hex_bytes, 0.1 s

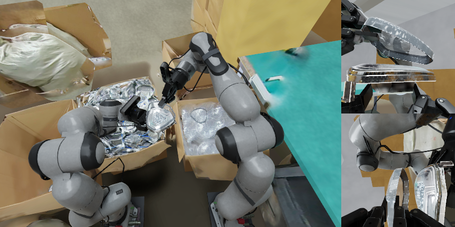R -56 637 459, -52 15 -84, 9 99 12, 13. L -72 736 426, 79 -35 -50, -53 0 -85, 67. Camera 1551, -2 84 54, 100 3 0

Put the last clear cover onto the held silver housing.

8178337FE83A7FA82BFF5800800800800800800B0C
